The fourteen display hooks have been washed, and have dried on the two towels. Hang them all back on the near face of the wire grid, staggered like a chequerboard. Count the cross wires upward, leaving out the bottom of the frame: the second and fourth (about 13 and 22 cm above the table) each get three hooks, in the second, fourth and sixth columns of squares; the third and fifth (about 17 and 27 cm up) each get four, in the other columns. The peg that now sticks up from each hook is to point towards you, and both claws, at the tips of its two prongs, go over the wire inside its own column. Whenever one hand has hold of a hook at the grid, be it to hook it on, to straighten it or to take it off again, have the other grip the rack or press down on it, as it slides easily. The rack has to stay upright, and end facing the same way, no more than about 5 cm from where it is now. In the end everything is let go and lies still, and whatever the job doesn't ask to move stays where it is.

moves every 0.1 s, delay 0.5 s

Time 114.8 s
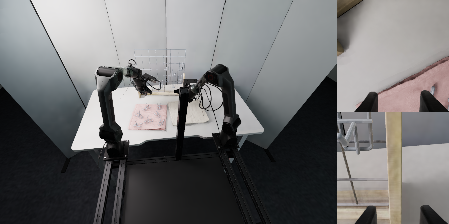C545 R534670480501540592600498499030 L462671463504596529580514442030

R498500502 L498510487493496505500
R498500502 L499505494497495502500
R498500502 L501501497499495501500
R499500502 L502500498500495500500
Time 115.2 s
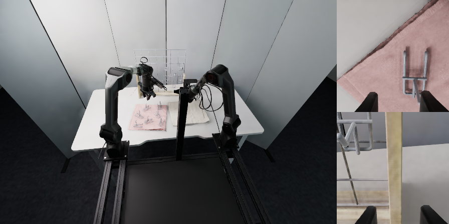C545 R534670480501540592600498499030 L465675455486599506569514429030

L502499499500495500500
L502499499501495500500
L503499499501495500500
L503499500501495500500
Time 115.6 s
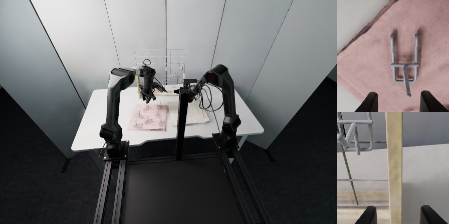C545 R534670480501540592600499499030 L464677452482598500568513428030

L503499499501495499500
L503499499501495499500
L503499500501495499500
L503499500501495499500
L503499500501495499500
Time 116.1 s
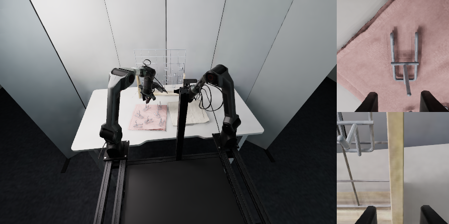C545 R534670481501540592600499499030 L464677452481598500567513427030

L503499500501494499500
R499506512 L502508496502494499500
R499511523 L500517493503494499500
R499514529 L500523495503495499500
R500513528 L501521500504496499500
R499508518 L502513504503496499500
R499504512 L501512503502496499500
R499503509 L501512503502497499500
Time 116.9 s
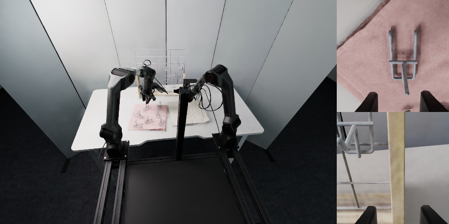C545 R533672484501540592600499499030 L463680450480598498569512429030

R500501505 L501508503502497499500
R500500501 L501504503502496499500
R500499499499500501470 L501501502502496499470
R500499499499500501470 L501500502502496499470
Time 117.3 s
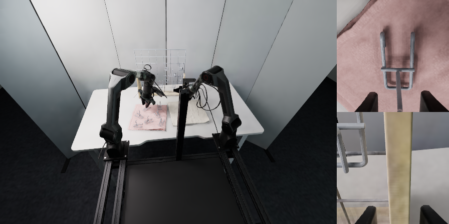C545 R533675491501540592600499499030 L463685449480598499569513429030

R500499499500500500484 L501501502502496499485
R499499499500500501490 L501500503502496499500
R499499499500500501490 L501500503502496499500
R499499499500500501490 L501500503502496499500
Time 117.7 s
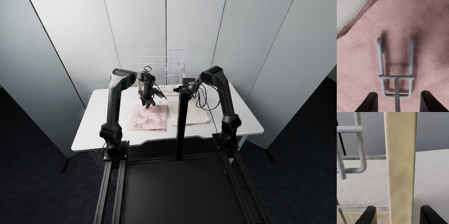C545 R533676493501540592600499499016 L463687449481598500569513429016

L501496503502496499499
L502492503502496499499
L502489502502497499499
L502487503502497499499
L502485503502497499499
L502483503502497499499
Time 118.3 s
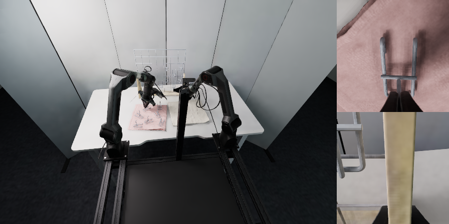C545 R534676493501540592600498499011 L463687449481598499569513429002

L502483503502497499499
L502486503502497499499
L502490502502498499499
L502492502
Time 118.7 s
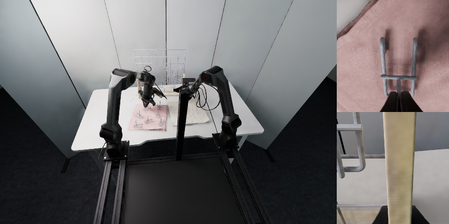C545 R534676493501540592600498499011 L463686450481598500570514430002

L502492502501498499499
L502492502
L502492502501498499499
L502493502502497499499
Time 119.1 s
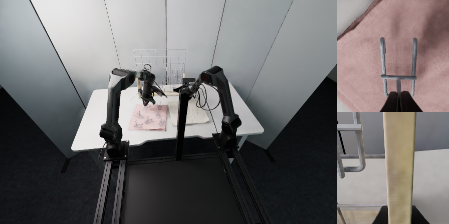C545 R534676493501540592600498499011 L463684450480598500570514430002

L502493502502497499499
L502493502501498499499
L502493502
L502493502501498499499
L502493502502497499500
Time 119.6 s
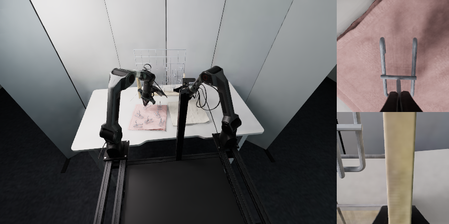C545 R534676493501540592600498500011 L463683450480598500570514430002

L502494502502497499500
L502494501
L502495501
L502495501
L502495501
L502495501
L502495501
L502495501
L502495501
L502495501
L502495501
L502496501
L501498501
L501499500
hold
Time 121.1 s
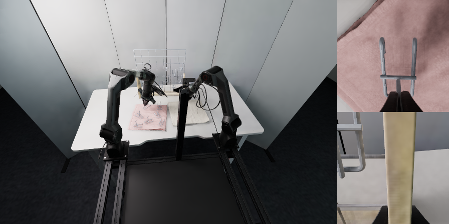C545 R534676493501540592600498500011 L463683450481598501571514431002

hold
L501492501500500499499
L502485502501500498499
L503478506505498492499
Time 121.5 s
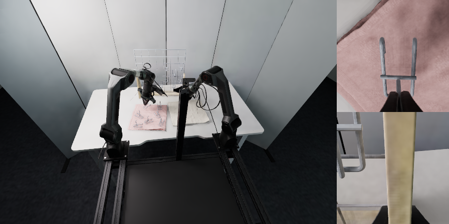C545 R534676493501540592600498500011 L463682450481598501572515432002

L504475509509496486499
L505481514515491478499
L504489518520487474499
L505495521523484472499
L505495523525483473499
L505494526527481475499
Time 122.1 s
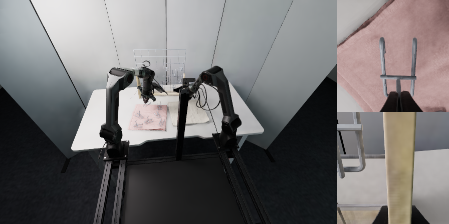C545 R534676493501540592600498500011 L464675451486599505574514434002

L504492527529480476499
L503491529531478480499
L500489531533476484499
L497488533534474490499
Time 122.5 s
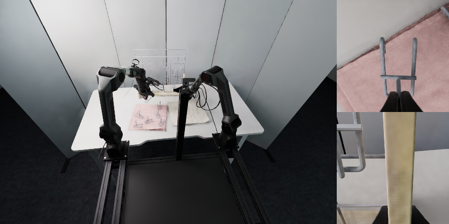C545 R534676493501540592600498500011 L464672456512596527586504449002

L499486532535474494499
L497490530531476500499
L494494526528477503499
L492496525522481506499
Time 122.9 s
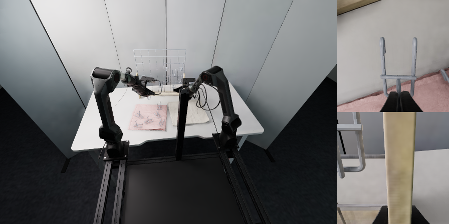C545 R534676493501540592600498500011 L466671463522578558595495470002

L491496526518484506499
L492496526512489505499
L493497522508493503499
L494499514504496502499
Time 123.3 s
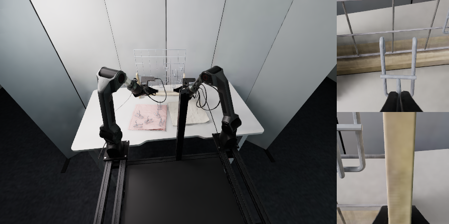C545 R534676493501540592600498500011 L468667473507552585600497493002

L494500507502498502499
L494500504502498502499
L494501503501498502499
L494501503501498502499
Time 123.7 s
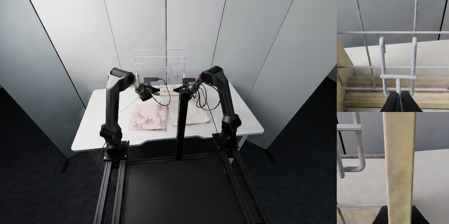C545 R534676493501540592600498500011 L467666480495539592600501505002

L494501502501498502499
L494501502501498502499
L494501502501498502499
L494502502501498502499
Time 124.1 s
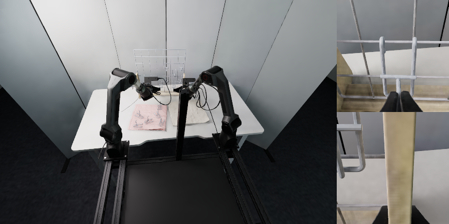C545 R534676493501540592600498500011 L467666481495538592600501505002

L494501502501498502499
L494501502501498502499
L494501502
L494501502
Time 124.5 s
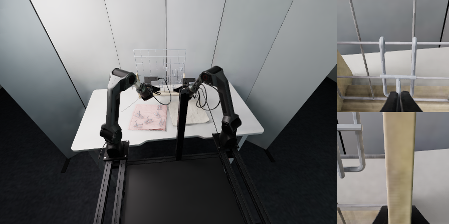C545 R534676493501540592600498500011 L467666481495538592600502505002

L490503508501497500499
L487505513501495500499
L488504515501496499499
L492504514501497499499
L495504511
L498506510501498500499
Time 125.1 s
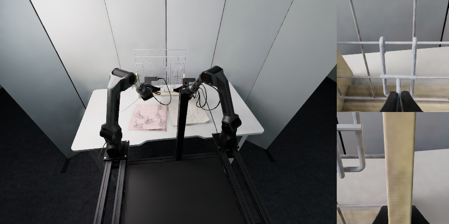C545 R534676493501540592600498500011 L467666482494538592600502505002

L499506508
L498506506
L497505506
L497505507
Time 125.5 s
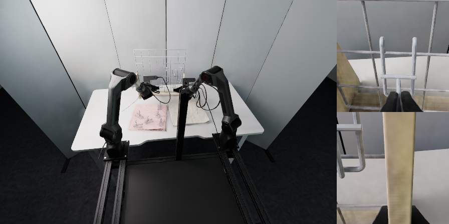C545 R534676493501540592600498500011 L464666486491537593600501509002

L496509505499498501499
L496512502
L496512501
L496512500498499501499
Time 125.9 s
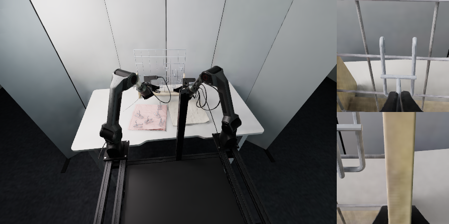C545 R534676493501540592600498500011 L465668488491537593600501509002

L497511499
L496511499498499501499
L496508498
L496506498
